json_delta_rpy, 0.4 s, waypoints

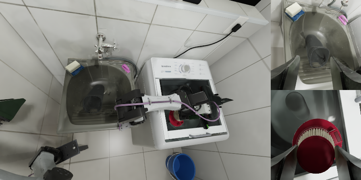R -106 -505 177, -39 -59 -70, -85 52 4, 59. L 214 207 330, 76 -60 -25, -46 -77 45, 50. Camera -50 -39 783, 29 -36 -89, -43 -88 22

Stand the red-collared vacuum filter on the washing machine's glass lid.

{"right": {"position": {"x": -0.6, "y": -1.9, "z": -0.7}, "rotation": {"roll": -0.3, "pitch": 0.1, "yaw": 0.0}, "grip": 0.40}, "left": {"position": {"x": 0.0, "y": -0.1, "z": 0.1}, "grip": 0.58}}
